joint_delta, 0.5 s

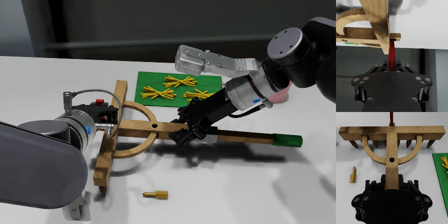R joints 68 20 -79 -46 35 10 58, 552 -21 66, 6 70 -71, 100 -9 -1, 24. L joints -100 30 138 -105 59 26 -46, 554 121 120, 85 -11 -52, 10 99 -5, 14. Camera 89 35 577, 71 -6 -71, -3 -100 5

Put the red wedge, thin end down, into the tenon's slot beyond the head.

R500500500500500500500476 L553522457514550479483496
